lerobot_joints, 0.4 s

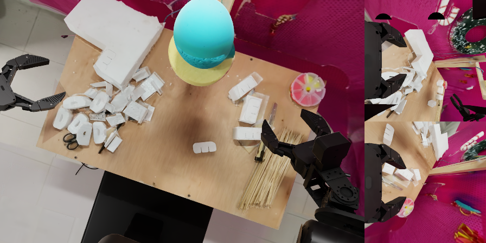R joints 14 -31 -13 -141 -9 70 40, 433 -261 131, 61 38 -70, 57 -82 4, 98. L joints 38 32 38 -119 13 17 -61, 336 363 113, 61 -54 -58, -71 -70 -10, 94. Camera 309 -18 749, 3 2 -100, 32 -95 0
{"right_j1.pos": 14.2, "right_j2.pos": -31.0, "right_j3.pos": -13.0, "right_j4.pos": -141.2, "right_j5.pos": -8.6, "right_j6.pos": 69.6, "right_j7.pos": 39.7, "right_grip.pos": 91, "left_j1.pos": 38.5, "left_j2.pos": 32.0, "left_j3.pos": 38.4, "left_j4.pos": -119.4, "left_j5.pos": 13.4, "left_j6.pos": 16.6, "left_j7.pos": -60.8, "left_grip.pos": 88}

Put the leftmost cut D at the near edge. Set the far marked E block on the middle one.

{"right_j1.pos": 4.1, "right_j2.pos": -36.5, "right_j3.pos": -1.4, "right_j4.pos": -133.0, "right_j5.pos": -8.8, "right_j6.pos": 69.3, "right_j7.pos": 41.5, "right_grip.pos": 91, "left_j1.pos": 44.6, "left_j2.pos": 35.9, "left_j3.pos": 40.7, "left_j4.pos": -116.7, "left_j5.pos": 10.3, "left_j6.pos": 10.4, "left_j7.pos": -68.0, "left_grip.pos": 87}
